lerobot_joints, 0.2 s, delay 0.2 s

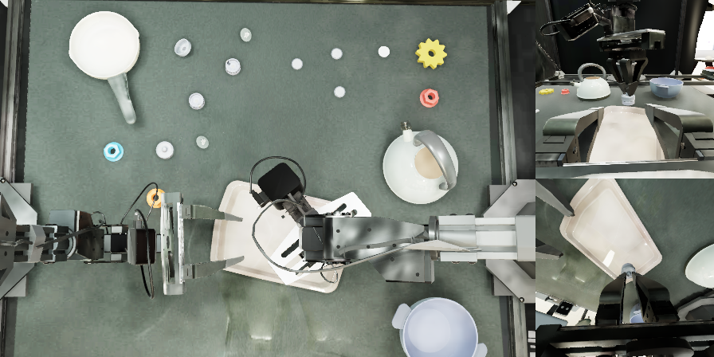R joints 0 13 12 -1 64 52, -4 -74 85, 0 1 -100, 62 -78 -1, 8. L joints -2 27 59 -1 -90 1, 2 43 96, 1 -100 8, -100 -1 0, 51. Camera 7 17 856, 11 -3 -99, 0 -100 3
{"right_j1.pos": 0.3, "right_j2.pos": 12.6, "right_j3.pos": 12.3, "right_j4.pos": -0.7, "right_j5.pos": 64.1, "right_j6.pos": 51.8, "right_grip.pos": 16, "left_j1.pos": -1.7, "left_j2.pos": 27.3, "left_j3.pos": 59.3, "left_j4.pos": -1.1, "left_j5.pos": -89.8, "left_j6.pos": 0.9, "left_grip.pos": 99}

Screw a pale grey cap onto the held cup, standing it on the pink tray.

{"right_j1.pos": 0.5, "right_j2.pos": 14.1, "right_j3.pos": 14.7, "right_j4.pos": -0.7, "right_j5.pos": 60.7, "right_j6.pos": 51.1, "right_grip.pos": 0, "left_j1.pos": -1.7, "left_j2.pos": 27.3, "left_j3.pos": 59.3, "left_j4.pos": -1.1, "left_j5.pos": -89.8, "left_j6.pos": 0.9, "left_grip.pos": 100}
